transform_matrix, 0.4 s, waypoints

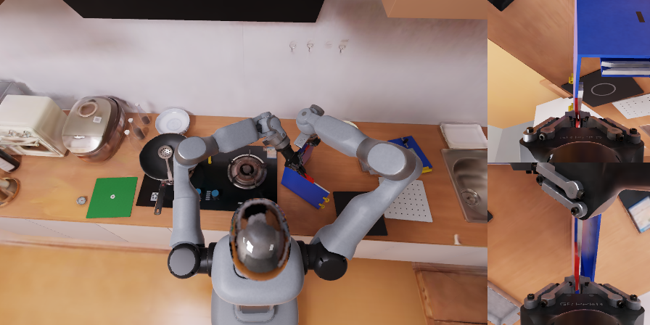R 543 -282 213, 26 -22 -94, 65 76 0, 6. L 378 -239 209, -50 -58 -64, 76 -65 0, 6. Camera -138 24 1257, 49 1 -87, -2 -100 -2
right matrix: -0.717 0.647 0.260 0.543 0.609 0.762 -0.218 -0.282 -0.339 0.003 -0.941 0.213; gripper: 0.006
left matrix: 0.412 0.763 -0.498 0.378 0.491 -0.646 -0.584 -0.239 -0.767 -0.004 -0.641 0.209; gripper: 0.006

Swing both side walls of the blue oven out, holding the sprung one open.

right matrix: -0.794 0.535 0.288 0.537 0.504 0.845 -0.180 -0.291 -0.340 0.002 -0.941 0.212; gripper: 0.000
left matrix: 0.412 0.762 -0.499 0.378 0.491 -0.647 -0.583 -0.239 -0.768 -0.004 -0.641 0.209; gripper: 0.000
